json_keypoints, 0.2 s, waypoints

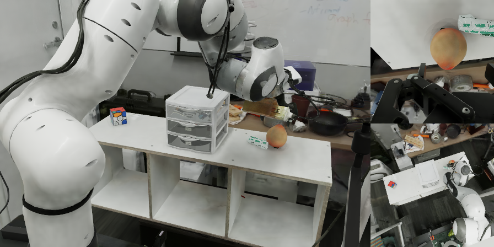R 742 -281 104, 49 -10 -87, 21 98 0, 88. Camera -369 -379 561, 86 33 -40, 36 -93 0
{"arm": {"points": [683.2, -268.5, 207.6, 730.8, -333.4, 103.4, 753.3, -227.8, 103.9]}}

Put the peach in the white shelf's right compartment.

{"arm": {"points": [698.9, -272.6, 172.3, 746.2, -337.8, 68.3, 769.3, -232.6, 68.7]}}
